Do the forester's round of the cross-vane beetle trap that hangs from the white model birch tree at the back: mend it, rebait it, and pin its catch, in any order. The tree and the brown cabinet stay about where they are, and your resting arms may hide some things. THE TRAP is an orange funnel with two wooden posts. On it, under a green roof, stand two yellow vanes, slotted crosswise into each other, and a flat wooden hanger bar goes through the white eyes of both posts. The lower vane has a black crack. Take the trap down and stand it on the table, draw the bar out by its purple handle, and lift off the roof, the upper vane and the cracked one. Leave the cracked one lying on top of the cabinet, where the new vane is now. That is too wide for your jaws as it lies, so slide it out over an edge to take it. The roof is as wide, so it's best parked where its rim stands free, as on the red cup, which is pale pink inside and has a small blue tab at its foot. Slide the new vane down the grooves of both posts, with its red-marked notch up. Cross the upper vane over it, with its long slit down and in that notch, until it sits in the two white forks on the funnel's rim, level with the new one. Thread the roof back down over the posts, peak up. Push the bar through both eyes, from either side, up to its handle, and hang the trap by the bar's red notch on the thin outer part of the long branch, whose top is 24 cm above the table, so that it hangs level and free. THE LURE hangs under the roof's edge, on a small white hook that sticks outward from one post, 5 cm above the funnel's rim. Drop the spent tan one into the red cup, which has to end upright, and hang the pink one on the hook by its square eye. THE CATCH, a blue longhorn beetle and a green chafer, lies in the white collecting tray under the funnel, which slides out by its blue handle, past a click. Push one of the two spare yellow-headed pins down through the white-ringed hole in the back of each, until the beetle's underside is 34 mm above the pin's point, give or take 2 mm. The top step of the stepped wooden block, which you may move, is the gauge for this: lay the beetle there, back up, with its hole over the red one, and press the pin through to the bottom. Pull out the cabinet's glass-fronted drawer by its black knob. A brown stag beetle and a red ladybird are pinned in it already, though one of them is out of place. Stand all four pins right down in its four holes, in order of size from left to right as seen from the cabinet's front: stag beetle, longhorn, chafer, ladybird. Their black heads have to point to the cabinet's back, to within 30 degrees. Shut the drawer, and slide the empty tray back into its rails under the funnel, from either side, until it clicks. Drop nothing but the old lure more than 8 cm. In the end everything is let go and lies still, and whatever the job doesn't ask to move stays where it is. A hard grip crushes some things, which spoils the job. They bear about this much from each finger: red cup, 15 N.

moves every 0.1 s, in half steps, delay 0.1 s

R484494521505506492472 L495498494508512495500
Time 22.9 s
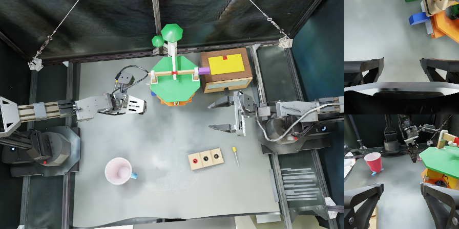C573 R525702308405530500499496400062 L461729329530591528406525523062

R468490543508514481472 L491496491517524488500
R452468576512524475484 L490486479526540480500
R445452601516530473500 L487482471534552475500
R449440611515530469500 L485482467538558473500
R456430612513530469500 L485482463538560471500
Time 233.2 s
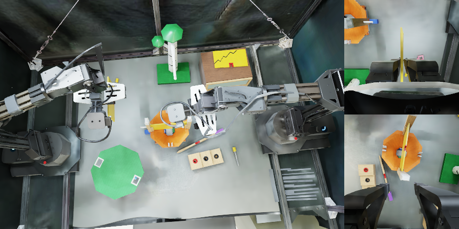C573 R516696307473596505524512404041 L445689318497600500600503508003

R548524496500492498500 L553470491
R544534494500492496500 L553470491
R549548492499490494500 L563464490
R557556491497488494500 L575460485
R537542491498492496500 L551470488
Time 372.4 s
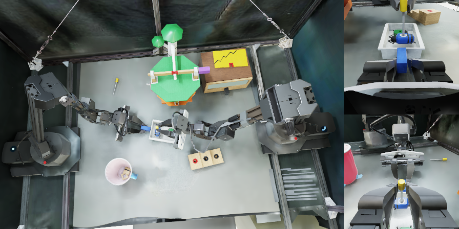C573 R478731307406530516483499401011 L468750309593531481520501598016

R549444440500480502490
R555452435500476504490
R557458437500474504490
R559460441498472504490
R561460442499472506490
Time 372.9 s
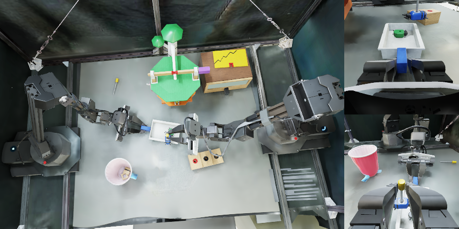C573 R489725296405531502498499400011 L468750309593531481520501598016

R561460444501472506490
R563464442501472506490
R563468440501474506490
R559470441501476506490
R557476445500476502490
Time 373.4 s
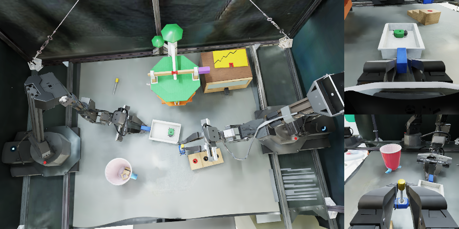C573 R504719283406530482519500402011 L468750309593531481520501598016

R554478451500476502490
R541482464500480502490
R531492469500484502490
R526502476500488500490
R518502480500490500490
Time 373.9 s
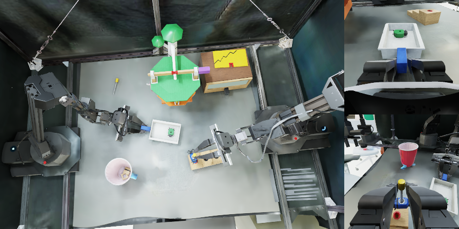C573 R513719276410532470531500405011 L468750309593531481520501598016

R511502487498494504490
R505506492
R501510492
R501506492
R499506494
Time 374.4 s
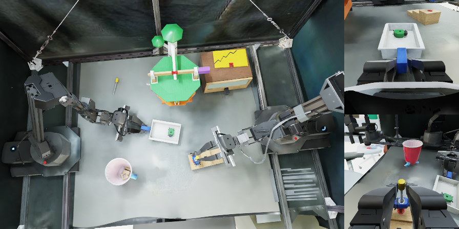C573 R515721275411532468534499406011 L468750309593531481520501598016

R499506494
R499508494
R499508494
R499504494
R499498494
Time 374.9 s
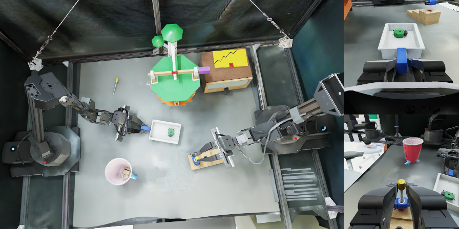C573 R515724275411531468534499406011 L468750309593531481520501598016

R499496494
R502496496
R499494494
R500494496
R499494494
R499494494
R500494496
R499492494
R501494494
R501494494
R500494496
R500494496
R500494496
R500494496
R498492496
R500494496
R500494496
R500494496
R498492496
R500494496
R498494498
R500494496
R500494496
R500500496
R502506496
R502510496502498502490
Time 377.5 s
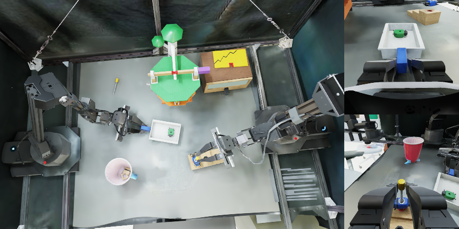C573 R515725274411532468534499406011 L468750309593531481520501598016

R502510496
R501508494500500504490
R499502494499500506490
R499500494499498506490
R498502496
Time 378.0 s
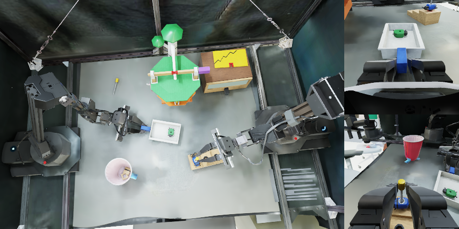C573 R516727274410531468533500406011 L468750309593531481520501598016

R500504496
R500504496
R500506498
R498506498
R500510500
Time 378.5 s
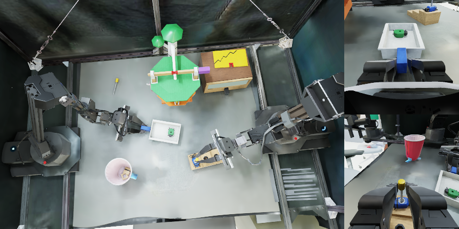C573 R515729274410530467534500406011 L468750309593531481520501598016

R500512498
R502512500
R500512500
R502514500
R502512498
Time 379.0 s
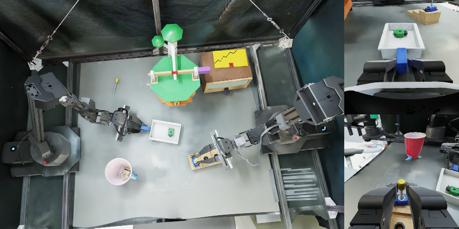C573 R515733274410530467534500406011 L468750309593531481520501598016

R500510498
R500512500
R500510498
R496510498
R492506497498500504490
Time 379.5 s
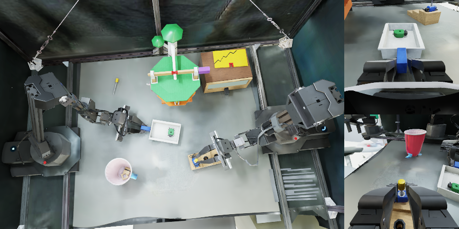C573 R516736274410530467534500406011 L468750309593531481520501598016

R490502497
R492502495
R492504497
R492506497
R494510495
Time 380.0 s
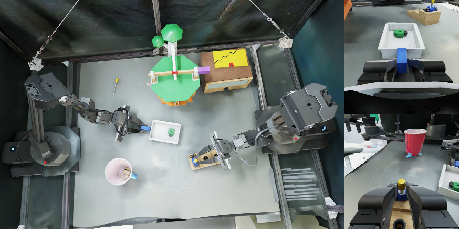C573 R515737274410528467534500406011 L468750309593531481520501598016

R500500500
R500500500
hold
hold
hold
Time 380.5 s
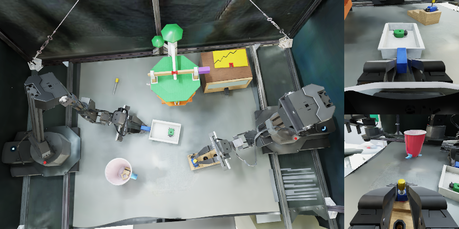C573 R514737273410527467534500406011 L468750309593531481520501598016

R500502500500500500517
R502504502500500500517
R502502500500500500513
R498494500
R498494500
R498494500
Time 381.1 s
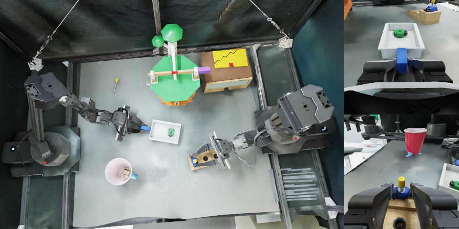C573 R515738274410528467534500406027 L468750309593531481520501598016

R500494498
R498494498
R498494498
R498494498
R498494498
R521488506
R541480514498500500500
R553486530483508485500
R554496542469516471500
R551512558464526457500
R550522564461530449500
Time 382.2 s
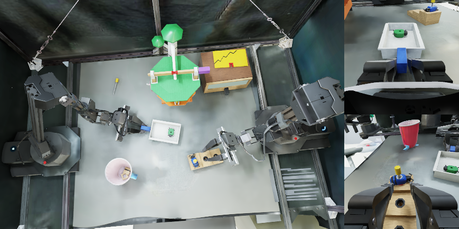C573 R524738279412537469527484405027 L468750309593531481520501598016

R547528574465538447500
R545530584473542446500
R541526599484550449500
R536520613494556452500
R530506616500562458500
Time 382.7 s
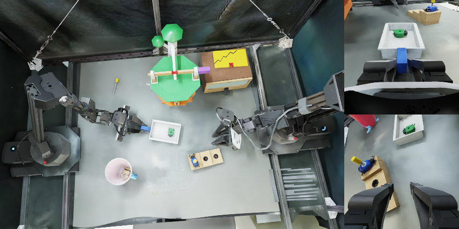C573 R535745298427566486480458411027 L468750309593531481520501598016

R528494618505566463500
R533486600503566464500
R540484587499566462500
R540476587505566465500
R540470593509570467500
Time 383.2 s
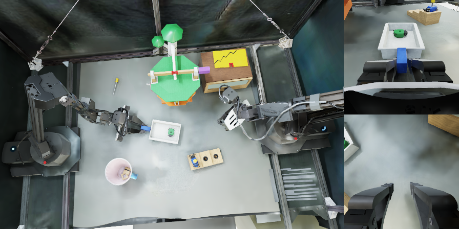C573 R545746320454587518427475436027 L468750309593531481520501598016

R535462597518568474500
R533460602524562478500
R524462590527550484500
R517466579525542488500
R507484558518526494500
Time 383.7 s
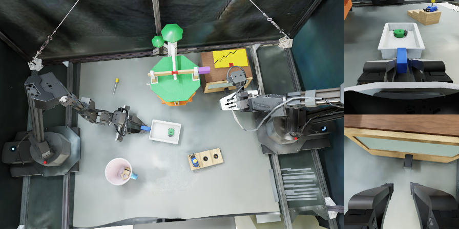C573 R555740342489588547402498481027 L468750309593531481520501598016

R500502542514516497500
R494516529508508499500
R490526519
R489516513
R495506506
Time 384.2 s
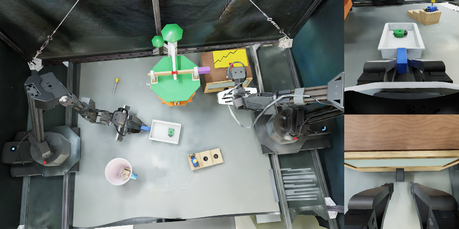C573 R555743347494586552401500488027 L468750309593531481520501598016

R498500504
R500498504
R498498504
R498498504
R498498504
R500498504
hold
R498498502
R498498504
hold
R498498504
R498498504
R498498502
R498498504
hold
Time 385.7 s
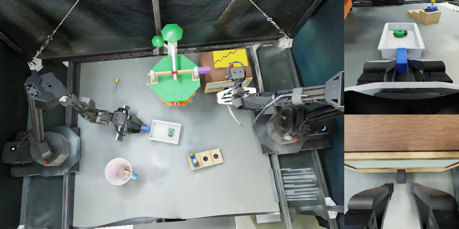C573 R555744347494585552401500488027 L468750309593531481520501598016

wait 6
R498502504502500502509
R501508508502500500509
R503510508502500500505
R503512508
R503514508
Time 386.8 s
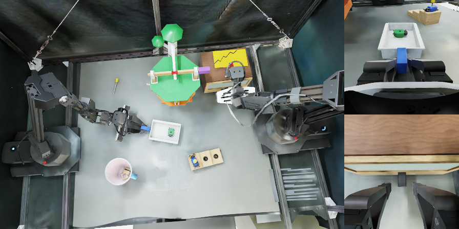C573 R554745349493584553401499488035 L468750309593531481520501598016

R503512508
R505514508
R505516506
R504514504
R502514504
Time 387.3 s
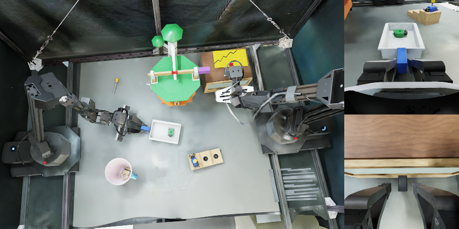C573 R554747351493584553401499488035 L468750309593531481520501598016

R500516504500498500500
R500514504
R502508502
R506504497
R504502498
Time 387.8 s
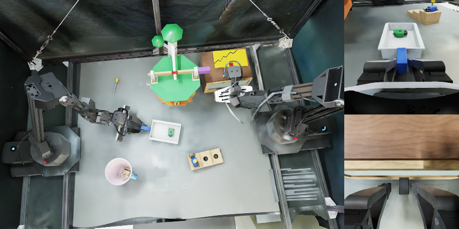C573 R553749352492584553401499487035 L468750309593531481520501598016

R506504497
R506502497
R506502497
R506502497
R504502498
R506502497
R504502498
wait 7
R500500500500500500464
R500500500498500500464
R500500500498500500478
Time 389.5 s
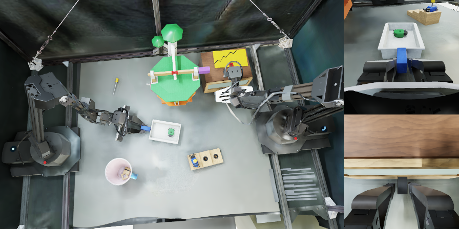C573 R554750352493584553401499487019 L468750309593531481520501598016

R500500500500500500484
R498500500500500500484
R496498498500500502484
R498498500
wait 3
R502500480
R505500461
R503498446
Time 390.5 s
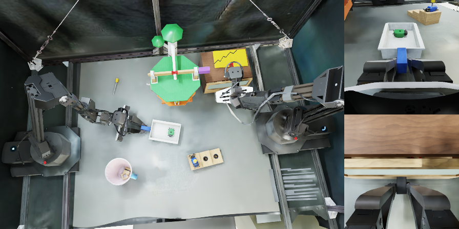C573 R555750349492584553401499487016 L468750309593531481520501598016

R505500441
R507500441
R505498443
R505500463
R501500466
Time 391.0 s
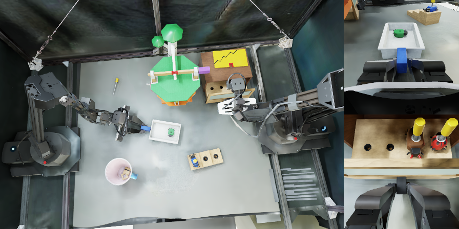C573 R556750338492584553401499487016 L468750309593531481520501598016

R503500466
R503500464
R500498476
R500498480
R500500480
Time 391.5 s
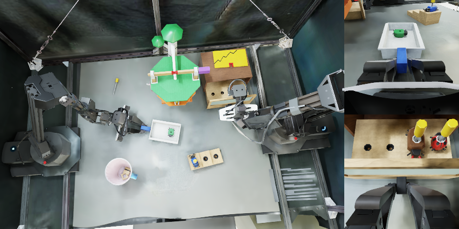C573 R557750332493584553401499487016 L468750309593531481520501598016

R500500478
R500500480
R500498480
R500498482
R499500484
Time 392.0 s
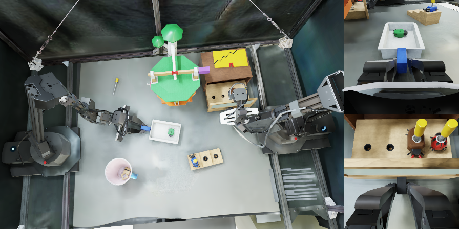C573 R557750329492584553401499487016 L468750309593531481520501598016

R499500492
R497498494
hold
R498498496
hold
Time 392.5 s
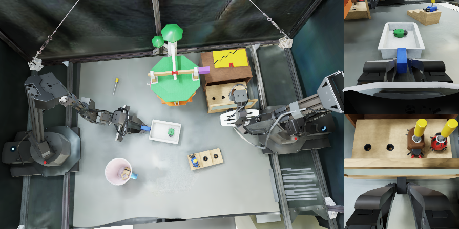C573 R557750327492584553401499487016 L468750309593531481520501598016

hold
R498498498498500500514
R498498498498500500512
R498500498498498500510
hold
hold
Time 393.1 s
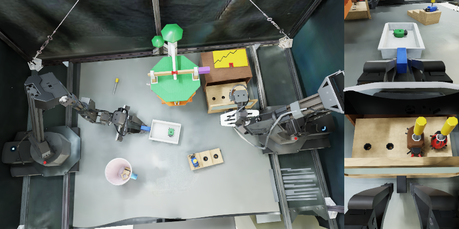C573 R557750327492585552401498488027 L468750309593531481520501598016

hold
hold
hold
hold
hold
